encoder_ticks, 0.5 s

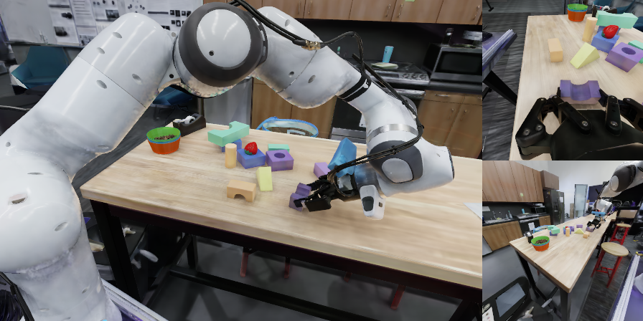R joints -24 47 -31 -85 54 75 22, 483 -280 24, 5 83 -56, 100 -4 3, 74. Camera -141 -401 478, 78 38 -49, 45 -89 2
1771,2587,1699,1077,2662,2900,2302,74

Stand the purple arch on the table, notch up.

1769,2591,1700,1082,2658,2901,2306,34
